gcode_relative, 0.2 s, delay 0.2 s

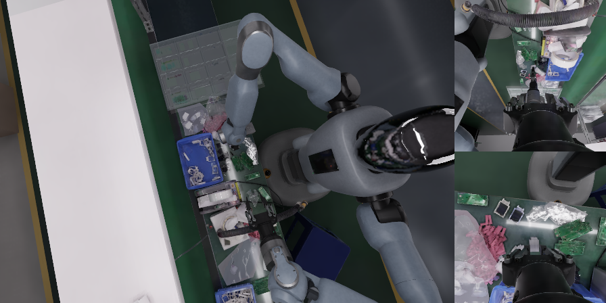R 355 -202 31, 0 0 -100, -12 99 0, 22. L 358 50 368, 0 -71 -70, 100 0 0, 45. Camera 436 -23 1200, -4 -13 -99, -96 27 0

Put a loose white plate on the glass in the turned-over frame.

T1 G91 G1 X-30.9 Y-34.5 Z-1.0 A0.1 B0.1 C-9.1 S16.8
T2 G91 G1 X0.0 Y0.0 Z0.0 A0.0 B0.0 C0.0 S44.8
